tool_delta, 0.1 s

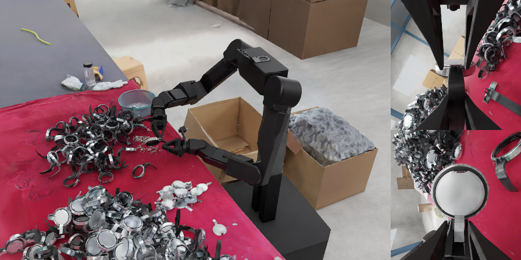R -164 1069 1508, 12 48 -87, -22 86 45, 26. L -141 1098 1471, -98 -15 -15, -21 86 46, 16. Camera 1233, 0 56 83, 100 0 0

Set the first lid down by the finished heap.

R500501499500500500502 L496499500500499501484
